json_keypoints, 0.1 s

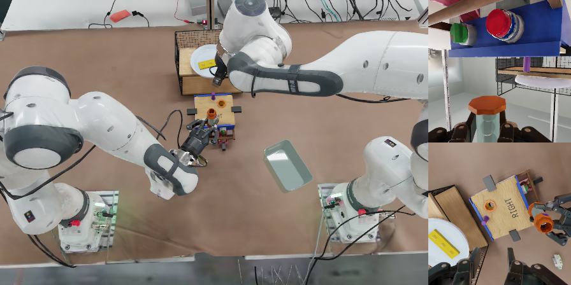R 378 -13 328, 14 21 -97, -91 40 -5, 38. L 300 12 182, 82 -57 0, 57 82 -1, 27. Camera -185 17 1055, 40 -1 -91, -4 -100 -1
{"right": {"points": [360.4, -37.4, 444.4, 404.1, -24.3, 329.8, 351.4, -1.3, 326.8]}, "left": {"points": [200.6, 79.9, 182.5, 312.9, 31.5, 182.2, 286.2, -7.4, 182.5]}}

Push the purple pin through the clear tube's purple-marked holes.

{"right": {"points": [375.7, -48.2, 423.9, 422.6, -30.3, 311.2, 372.4, -3.3, 309.1]}, "left": {"points": [200.6, 80.0, 182.5, 305.3, 20.4, 182.3, 293.9, 3.8, 182.4]}}
